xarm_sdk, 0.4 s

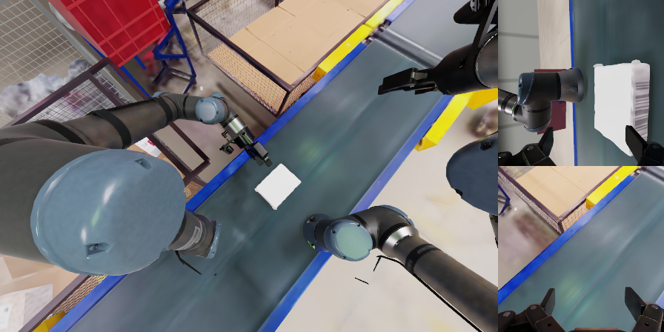R 375 -355 817, 46 2 -89, 3 -100 -1, 87. L 253 -57 532, -64 -65 -40, 28 29 -91, 88. Camera 72 -7 1154, 27 3 -96, 4 -100 -2
right.set_servo_cartesian([374.6, -354.5, 817.3, -179.7, -27.3, 1.4])
right.set_gripper_position(845)
left.set_servo_cartesian([252.8, -57.2, 532.2, -113.8, -0.1, 135.6])
left.set_gripper_position(850)

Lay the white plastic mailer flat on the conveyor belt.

left.set_servo_cartesian([253.7, -56.5, 534.3, -114.0, 0.0, 135.6])
left.set_gripper_position(847)
